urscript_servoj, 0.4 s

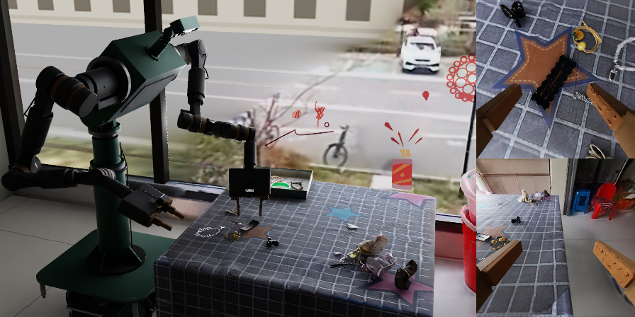R joints 109 -91 76 123 -29 -30 -157, 350 -433 129, 93 -1 -37, -1 -100 1, 72. L joints -154 -132 125 -61 4 69 27, 483 -140 46, 19 -55 -81, -95 -32 0, 66. Camera 1005 -1675 832, -32 88 -34, 94 34 0
servoj([1.8945, -1.5874, 1.3341, 2.1402, -0.5069, -0.5199, -2.7388]) # right
rq_move(0) # right
servoj([-2.6896, -2.2985, 2.1843, -1.0642, 0.0768, 1.2119, 0.4783]) # left
rq_move(22) # left

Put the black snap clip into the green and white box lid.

servoj([1.8906, -1.5851, 1.3395, 2.1379, -0.5045, -0.5126, -2.7376]) # right
servoj([-2.8313, -2.2959, 2.1300, -0.8100, -0.0496, 1.0882, 0.5937]) # left
rq_move(26) # left
